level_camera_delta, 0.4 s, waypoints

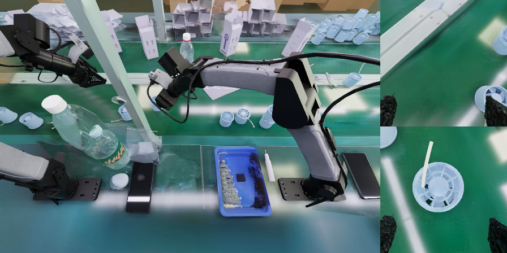R -106 478 430, -54 79 28, 42 -4 91, 80. L -349 393 465, 49 75 44, 68 -1 -74, 79. Camera 556, 0 85 52, 100 0 0

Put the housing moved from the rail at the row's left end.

R495497499496496503499 L500500500500500500501
